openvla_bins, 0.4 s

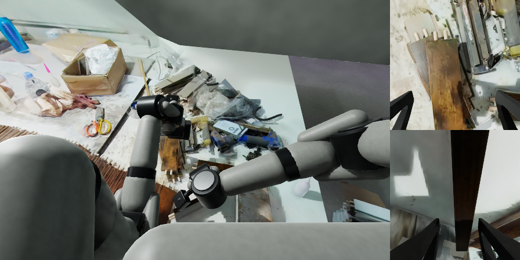R 62 207 625, 29 58 76, -44 -62 64, 42. L -80 13 702, 5 29 96, 99 7 -8, 89. Base. Camera 642, -1 -70 -71

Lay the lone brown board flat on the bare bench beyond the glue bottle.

128 132 132 128 128 127 94 128 128 128 128 128 128 252 128 128 128
